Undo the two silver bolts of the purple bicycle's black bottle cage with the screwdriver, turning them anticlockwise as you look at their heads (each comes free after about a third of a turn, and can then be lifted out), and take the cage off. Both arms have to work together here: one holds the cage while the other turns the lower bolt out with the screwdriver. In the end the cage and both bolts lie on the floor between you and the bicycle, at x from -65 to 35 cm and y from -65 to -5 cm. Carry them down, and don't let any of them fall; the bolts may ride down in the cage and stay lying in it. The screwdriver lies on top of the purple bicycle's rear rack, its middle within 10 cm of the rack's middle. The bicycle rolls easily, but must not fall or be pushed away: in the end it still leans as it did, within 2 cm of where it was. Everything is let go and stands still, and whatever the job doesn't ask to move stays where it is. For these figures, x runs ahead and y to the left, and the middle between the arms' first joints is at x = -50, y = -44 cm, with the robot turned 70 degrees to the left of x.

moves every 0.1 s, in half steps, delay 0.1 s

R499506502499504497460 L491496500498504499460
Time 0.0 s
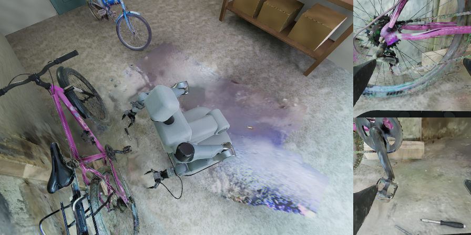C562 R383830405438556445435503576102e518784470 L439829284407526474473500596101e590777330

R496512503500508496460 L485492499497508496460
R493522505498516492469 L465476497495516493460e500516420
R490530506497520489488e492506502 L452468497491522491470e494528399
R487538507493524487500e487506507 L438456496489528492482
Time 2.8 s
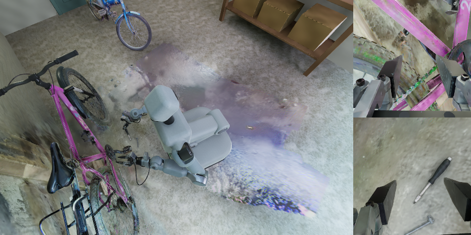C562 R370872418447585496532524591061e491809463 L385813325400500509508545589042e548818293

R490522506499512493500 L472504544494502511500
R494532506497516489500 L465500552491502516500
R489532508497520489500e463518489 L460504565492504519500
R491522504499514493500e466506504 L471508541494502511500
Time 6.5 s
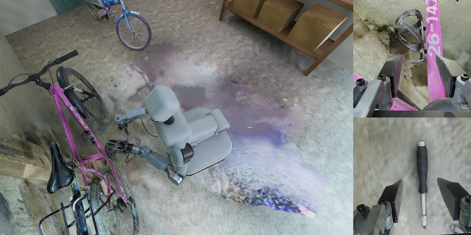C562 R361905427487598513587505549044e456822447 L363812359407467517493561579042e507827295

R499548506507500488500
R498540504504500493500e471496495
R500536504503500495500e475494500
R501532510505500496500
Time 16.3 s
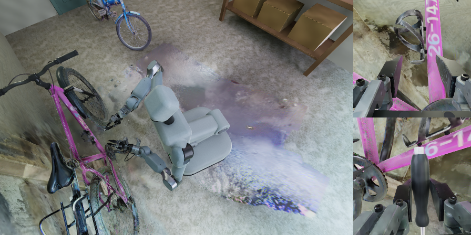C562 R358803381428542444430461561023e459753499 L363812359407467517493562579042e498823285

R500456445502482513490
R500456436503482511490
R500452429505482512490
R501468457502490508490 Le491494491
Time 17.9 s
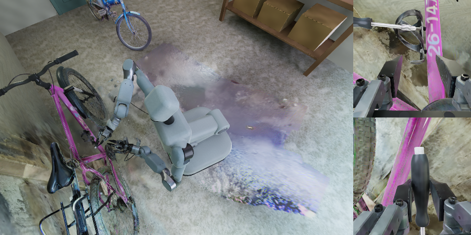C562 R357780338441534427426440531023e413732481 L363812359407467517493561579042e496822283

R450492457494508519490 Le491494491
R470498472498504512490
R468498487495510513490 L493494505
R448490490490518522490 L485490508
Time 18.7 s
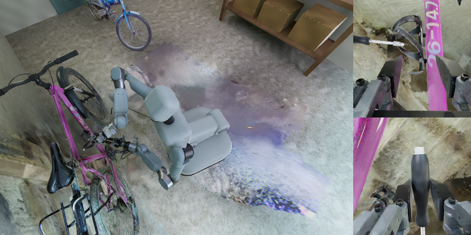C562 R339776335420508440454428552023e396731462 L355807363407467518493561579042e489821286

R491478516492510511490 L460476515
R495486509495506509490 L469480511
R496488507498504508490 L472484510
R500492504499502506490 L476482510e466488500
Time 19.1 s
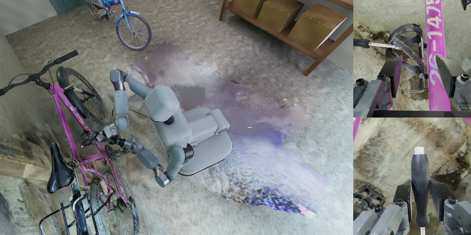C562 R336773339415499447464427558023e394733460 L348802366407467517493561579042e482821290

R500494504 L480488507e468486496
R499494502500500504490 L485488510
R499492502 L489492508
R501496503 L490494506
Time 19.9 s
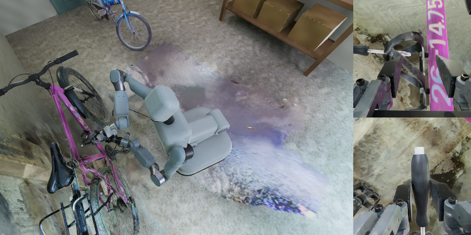C562 R335774341415497448467425558023e394734461 L342798369407467517493561579042e475818291

R502494496e503510504
R503494499
R502492496
R502492496
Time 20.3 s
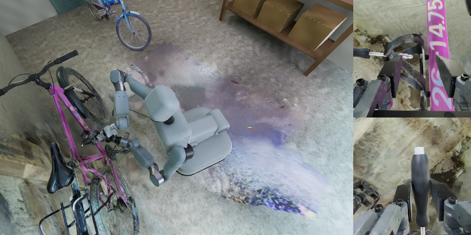C562 R335774341415497448468425558023e394735461 L341797369407467517493561579042e474817291

R502494496
R502494496
R503496499
hold
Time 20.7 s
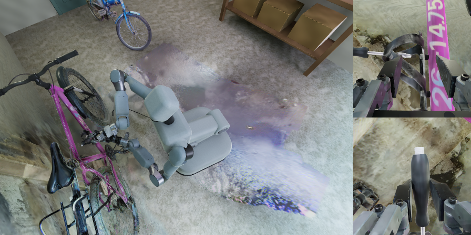C562 R335773341415496448468425558023e394735461 L341797369407467517493561579042e474817291

hold
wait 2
R495496509493502496490
R490492518483502493490
R489490521480502491490
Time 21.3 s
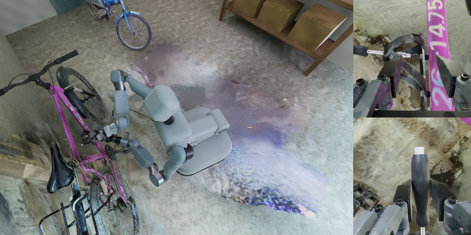C562 R335772342415495448467428561023e395735462 L341797369407467517493561579042e474817291

R488492523482502490490
R491498516489502494490
R497504510
R499506506
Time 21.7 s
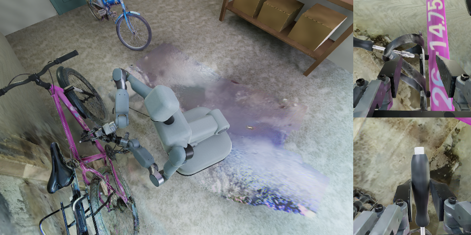C562 R333771346414494449464436568023e397736466 L341797369407467517493561579042e474817291

R499504506
R500504504
R498504504
R497502505
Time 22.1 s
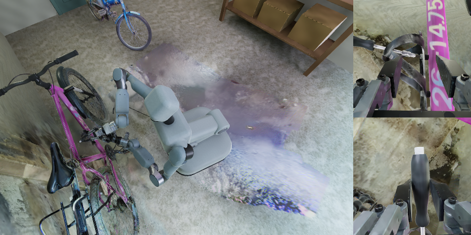C562 R333771346414494450464437569023e398737466 L341797369407467517493561579042e474817291

R495502504
R497502505
R499502506
R499504502504500500490
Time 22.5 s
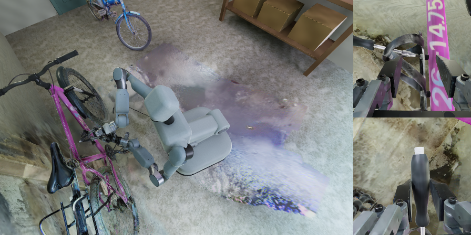C562 R333771346414494449464437569023e398736467 L341797369407467517493561579042e474817291

R500508496508500502490
R503510495511500506490
R507512492511500506490
R506512494511500506490
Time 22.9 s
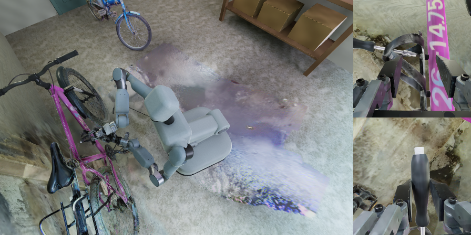C562 R334772345414495449465432565023e398736466 L341797369407467517493561579042e474817291

R504512493509500505490
R500512496507500504490
R501512494507500504490
R503514495510500503490
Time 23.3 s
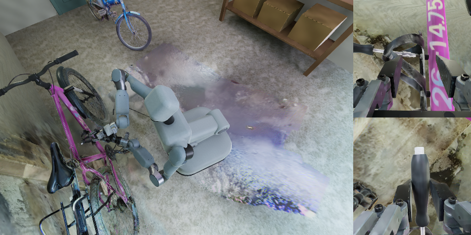C562 R335773344415495448467428561023e396736464 L341797369407467517493561579042e474817291

R505514496508500502490
R501508498
R500504500504500502490
R499504502
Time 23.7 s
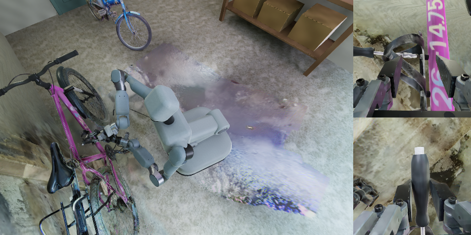C562 R335775343415496448468425558023e395736463 L341797369407467517493561579042e474817291

hold
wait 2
R498502499503494495490 L501506498
R498504499504490488490 L503510495
R499500502506484481490 L507520488
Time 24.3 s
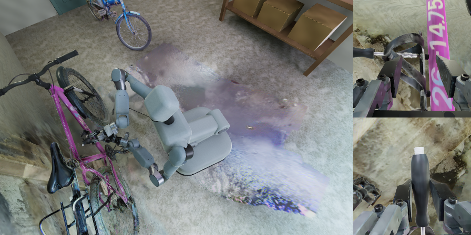C562 R335776343417499445465424555023e398735465 L341798369407467517492561579042e474817290

R502502501510478473490 L510528482
R503498504511476472490 L512538474
R501498503510476473490 L514542471e512498477
R498498504508478473490 L512544470e512496477
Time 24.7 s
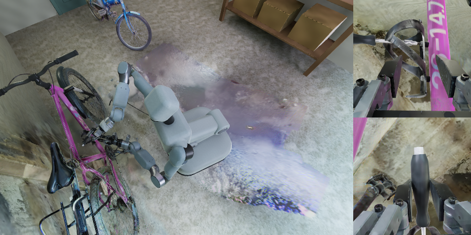C562 R336776342429518432443429541023e408732476 L343803364407466517492561579042e476817288

R498498504508478473490 L510540473
R499498502510478473490 L501534473
R499500502510478473490 L493534476
R499500502510476473490 L482522479
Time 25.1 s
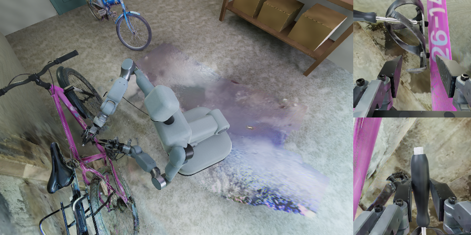C562 R336777342447537423424440524023e413731480 L344811359407466517493561579042e478817285

R497500501510476473490 L475516479
R496500503511476472490 L471504486
R496500503511476472490 L473500492
R496500503510478473490 L476496498
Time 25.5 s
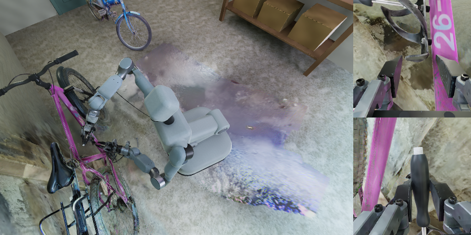C562 R337777342471551419410456504023e410726477 L340814356407467517493561579042e476816285

R497500501510478473490 L477494501
R496500500509482480490 L480492503
R496502500506486485490 L483492502e480488498
R496500500500498496490 L488496501e482488495
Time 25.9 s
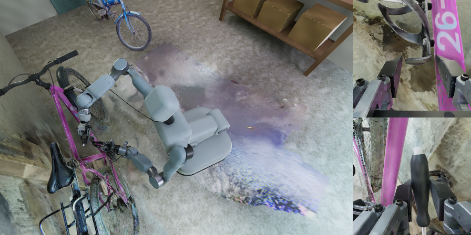C562 R338777342493560420405472487023e404721470 L335813356407467517493561579042e473815287

R495498497497508505490 L494496503
R503496495498508508490 L498498504
R506494494497504505490
R507492492497504505490
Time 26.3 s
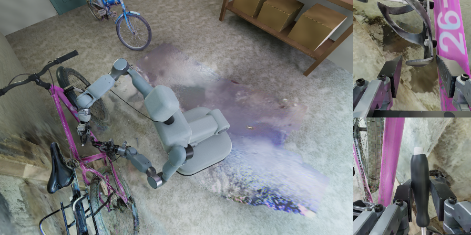C562 R337777342489559420405470491023e404721470 L334812356407467517492562578042e471814286

R505492491497504505490
R508492489497504505490
R505492491494506506490
R508488486491512513490 Le490492493
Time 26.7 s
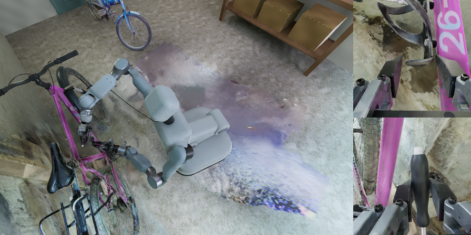C562 R337775340483557420406466495023e406722472 L334812356407467517492561578042e471814286

R509488480488518518490 Le489490492
R520494476485520519490
R520500479487520520490
R523512483487522520490
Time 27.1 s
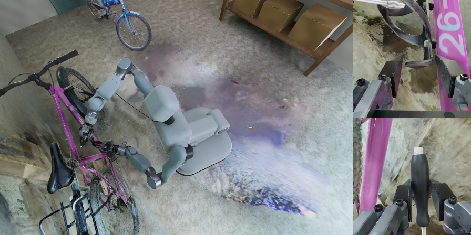C562 R336773338463546419413453513023e409726476 L334812356407467517492561579041e469813286

R522518485487522520490
R526528487488520518490
R521526486488522518490
R522526485490522519490
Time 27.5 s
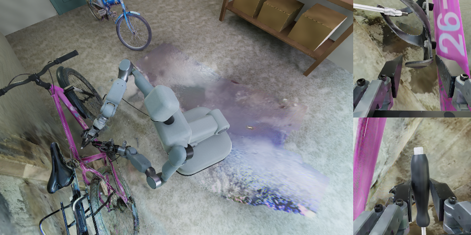C562 R337774336442529424426441534023e408729476 L334812356407467517492561579041e469813286

R523526483490520519490
R519528485489522517490
R517528489487522516490 Le490492493
R515526494485522515490 Le490490493
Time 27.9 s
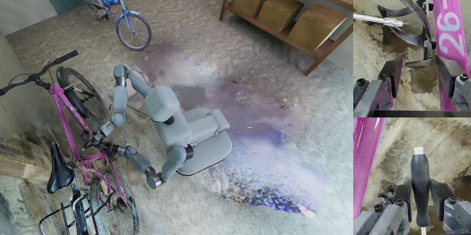C562 R339777334425512435445435552023e399731466 L334812356407467517492561579041e469812285

R507524499485522515490
R505518498491512509490
R502516501495508504490
R495506509492512507490
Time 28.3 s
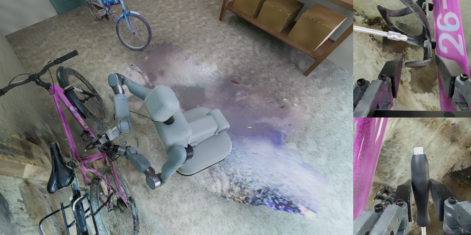C562 R340781335417500445458435563022e390738455 L334812356407467517493562578041e468811285

R500508504493510505490e490536481
R501510503e497530496
R498506504
R498502504
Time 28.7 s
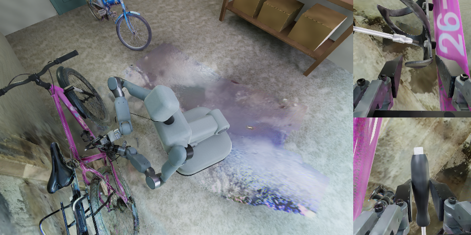C562 R340782336414495449463436568022e388743452 L334812356407467517493561579041e468811285

hold
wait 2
R499504502497500501490
R497506505 L498500499
R495508509 L496500498
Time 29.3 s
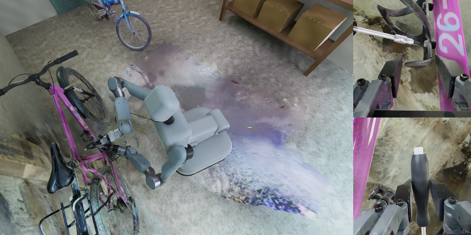C562 R339782336414494449464437568022e389743452 L334812356407467517493561579041e468811285

R498508508 L496498498
R499508506 L496498498
R500506504
R497504505
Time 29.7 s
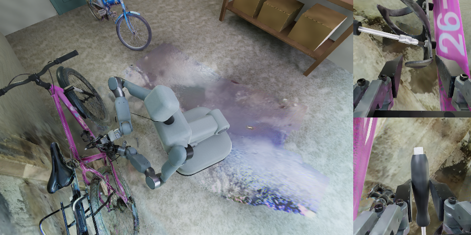C562 R339783337414494449464437569022e389744453 L334812356407467517493561579041e468811285

R497502505
R497502505
R495502504
R498500504 Le491492495
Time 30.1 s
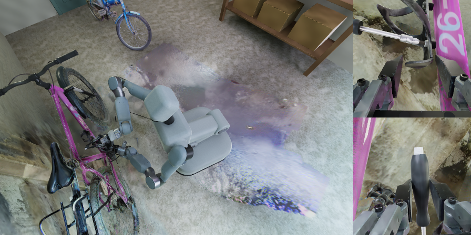C562 R339783337414494449464437569022e389743453 L334812356407467517493561579041e468811284

R499500506 Le489492494
R499504502502500501490
R500508496505500503490
R504512493510500503490
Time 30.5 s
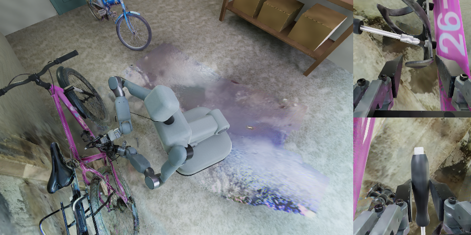C562 R339783337414494449464436568022e389743453 L334812356407467517493561579041e467810284

R508512493511500506490
R507512492511500506490
R505512491510498503490
R504510493508498502490
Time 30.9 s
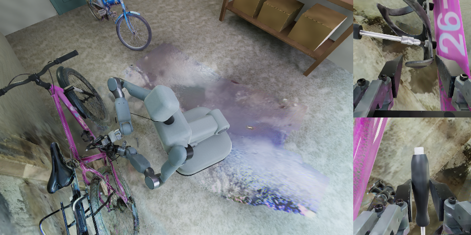C562 R340785336415495448466430563022e388744451 L334812356407467517493561579041e467810284

R504510493507500504490
R507512492507500504490e497512494
R506512494507498504490e499512497
R502508496
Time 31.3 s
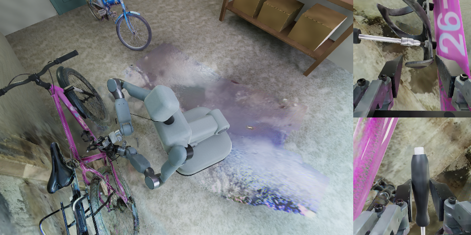C562 R341787334415495448468426559022e387744450 L334812356407467517493561579041e467810284

R500506500
R500504500
R500504500 Le493492496
R500504500 Le493492496
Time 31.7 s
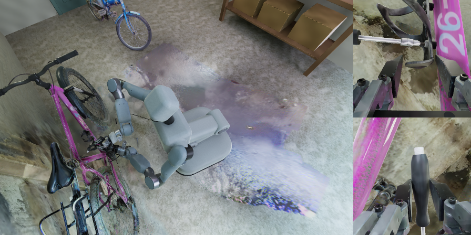C562 R341787334415495447468425558022e388745450 L334812356407467517493561579041e467810284

R500504500
R500504500
R500504500
R500504500
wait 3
R500502500504496493490 L498500499500500500479
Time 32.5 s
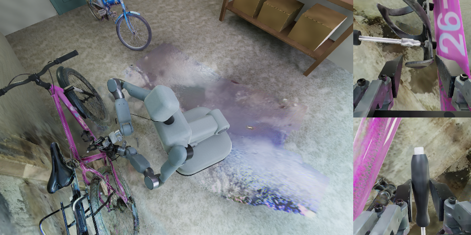C562 R341787334415495447468425558022e388744451 L334812356407467517493561579041e466809283

R501502498507490488490 L498500499500500500479
R504500502508482481490 L498498499500500500486
R504500502509478475490 L498498499500500500487
R503498504510478473490 L498498499500500500487
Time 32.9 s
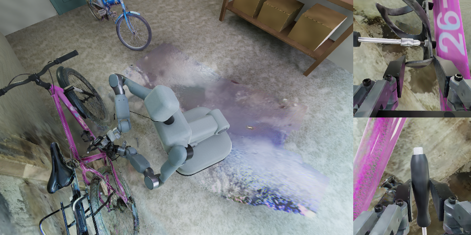C562 R341788333421507439454427550023e392739458 L334812356407467517493561579034e466809283

R501496503510476473490 L500498500500500500487
R500496504510476473490
R498496504510478473490
R496496503512478474490
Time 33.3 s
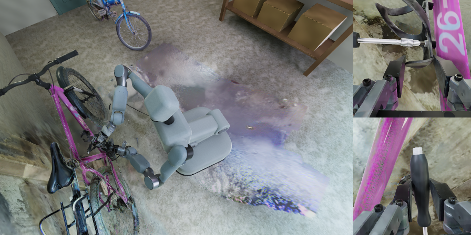C562 R342789333438528427432435534023e402732470 L334812356407467517493562578034e466809283

R495496504511478476490
R495494504509478475490
R494494503510478473490
R492494502510478473490
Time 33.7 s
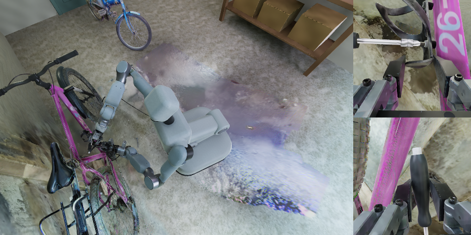C562 R343789333459544420415449515023e405729473 L334812356407467517493562578034e466809283

R492496502511478476490
R492496502511476476490
R492496502511478476490
R487496502508484481490
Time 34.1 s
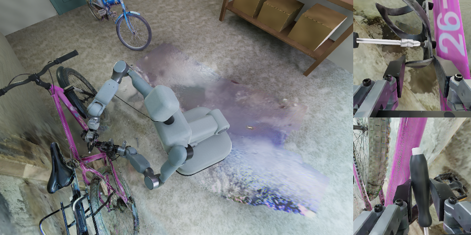C562 R344790333485556419406467495023e402725469 L334812356407467517493562578034e466809283

R488496501505488487490 Le493492496
R489494499501498498490 Le493492496
R489494499498508508490
R497492496497508510490
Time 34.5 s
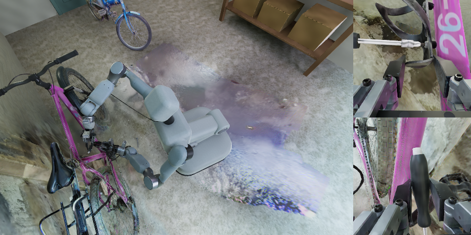C562 R343789333494559420404474488023e399722465 L334811356407467517493561579034e465808283

R501490494498506508490
R500488491499506506490
R501488489497504505490
R499486493495506509490
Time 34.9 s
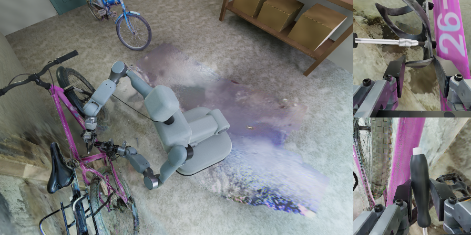C562 R343789332488558420405470493023e401723467 L334812356407467517493562579034e465808283

R497488496494508511490
R501488498490514515490
R499486497487520520490
R506490497486522522490
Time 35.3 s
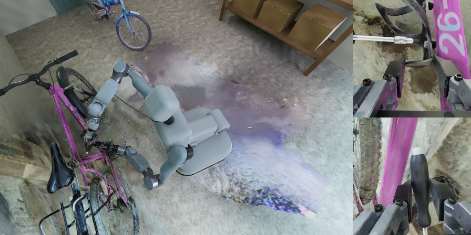C562 R341787332475551418408461504023e403725470 L334812356407467517493561579034e465808283

R508490498485524524490
R509494500486524522490
R509496500485524519490
R506494501484526521490
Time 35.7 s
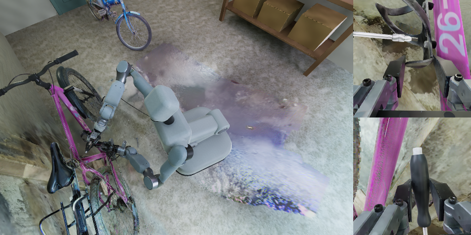C562 R340785332451536421419448526023e406730474 L334812356407467517493561579034e465808283

R506494501484526521490
R510496499485524519490
R507496499487526520490
R507496499487526520490
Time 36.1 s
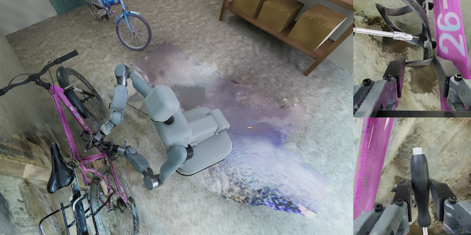C562 R339783334431518430436440548023e401733469 L334812356407467517493561579034e465808283

R508494498485524519490
R504494500486520517490
R502498501490516515490
R496498503494510511490
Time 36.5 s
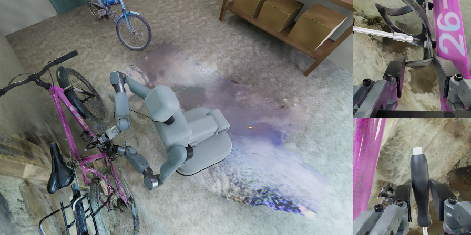C562 R340782335418502442454438563023e393738459 L334812356407467517493561579034e465808283

R499498502497504505490
R496492503
R498490499
R499490497
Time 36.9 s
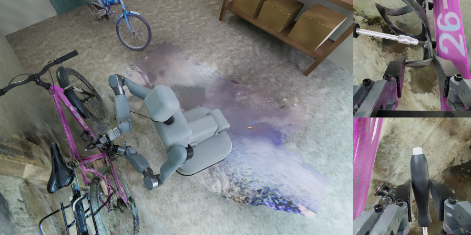C562 R340784336417500445457438565023e391740456 L334812356407467517493561579034e465808283

R499490497
R498488499e503508504
R498492499e503508504
hold
hold
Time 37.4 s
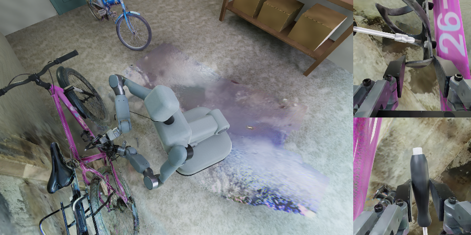C562 R339782336416498445458438566023e391741456 L334812356407467517493561579034e465808283

hold
R500502504496498500490
R499502506491498500490
R497508510
R498508508
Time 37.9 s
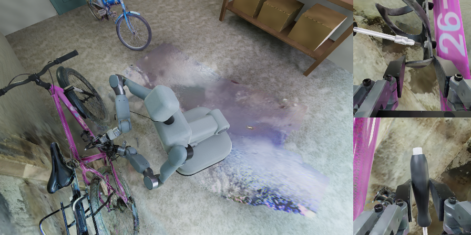C562 R339782336417496444457440568023e391742457 L334812356407467517493561579034e465808283

R498506508
R499504506
R497502505
R497502505
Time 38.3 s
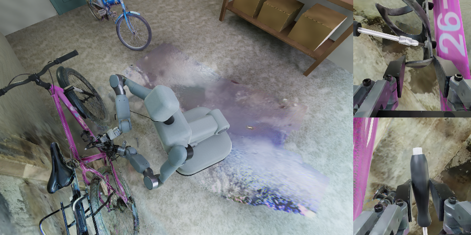C562 R339783337417496444457440568023e391742457 L334812356407467517493561579034e465808283

R497502505
R495500504
R497500505
R501500507
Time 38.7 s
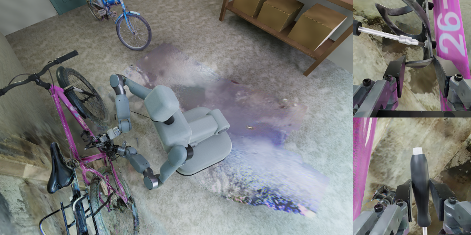C562 R339783337417496444457441568023e392742458 L334812356407467517493561579034e465808283

R501504503504500500490
R499510497508500502490
R503512495510500503490
R506514494511498506490
